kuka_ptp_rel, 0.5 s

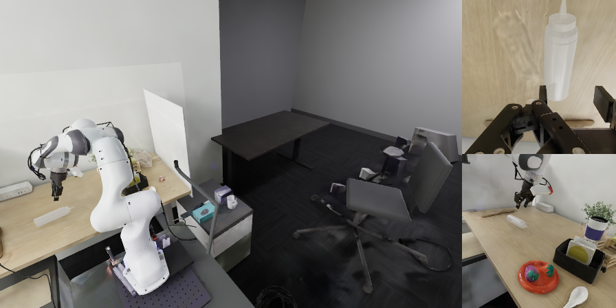R joints -6 33 26 -101 14 134 -92, 633 263 142, -4 41 -91, -99 -11 0, 55. Camera -762 91 958, 68 -56 -48, -64 -77 0

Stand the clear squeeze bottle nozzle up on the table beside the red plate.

PTP_REL {A1 0.04, A2 -0.13, A3 -0.06, A4 -0.20, A5 0.25, A6 0.12, A7 -0.03}
GRIP(55.3)
